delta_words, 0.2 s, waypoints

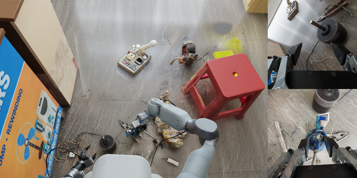R 29 1383 387, -39 89 -25, -54 0 84, 36. L -248 1366 257, 35 54 76, 48 60 -64, 69. Camera 1560, 1 89 46, 100 -2 0

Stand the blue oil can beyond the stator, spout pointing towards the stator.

R left 20 up 3 away 20 cw 16 close 36 L right 0 tipaway 0 open 1
